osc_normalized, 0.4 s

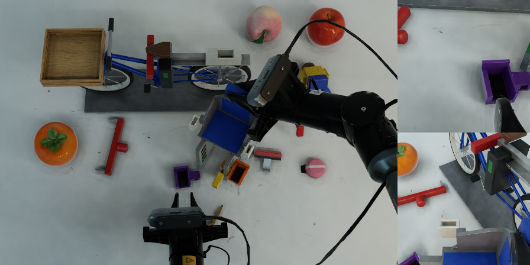R 442 -67 181, 40 75 -52, 88 -47 0, 14. L 285 22 47, 87 6 -49, 8 -100 1, 19. Camera 96 -8 934, 34 1 -94, 2 -100 0

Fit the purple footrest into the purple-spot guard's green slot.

[0.000, 0.003, 0.000, 0.011, 0.000, 0.008, 1.00, 0.015, 0.022, -0.023, 0.007, 0.006, 0.046, 0.60]
